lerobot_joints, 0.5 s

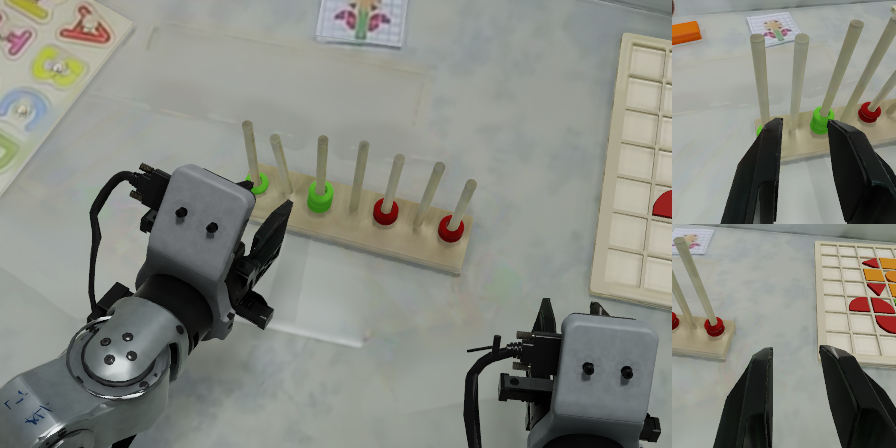R joints -15 -29 13 -33 43 43 -27, 318 -129 88, 90 12 -42, 13 -99 0, 25. L joints -24 24 -14 -24 -35 47 19, 350 86 76, 88 -24 -42, -26 -97 1, 26. Camera 117 -24 711, 34 9 -94, 24 -97 0
{"right_j1.pos": -15.0, "right_j2.pos": -28.8, "right_j3.pos": 12.7, "right_j4.pos": -33.3, "right_j5.pos": 42.6, "right_j6.pos": 43.2, "right_j7.pos": -27.3, "right_grip.pos": 30, "left_j1.pos": -23.5, "left_j2.pos": 24.1, "left_j3.pos": -14.1, "left_j4.pos": -23.5, "left_j5.pos": -34.5, "left_j6.pos": 46.6, "left_j7.pos": 19.5, "left_grip.pos": 31}

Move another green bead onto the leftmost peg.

{"right_j1.pos": -15.0, "right_j2.pos": -28.8, "right_j3.pos": 12.7, "right_j4.pos": -33.3, "right_j5.pos": 42.6, "right_j6.pos": 43.2, "right_j7.pos": -27.3, "right_grip.pos": 30, "left_j1.pos": -22.1, "left_j2.pos": 14.4, "left_j3.pos": -22.4, "left_j4.pos": -14.6, "left_j5.pos": -25.1, "left_j6.pos": 36.8, "left_j7.pos": 28.1, "left_grip.pos": 31}
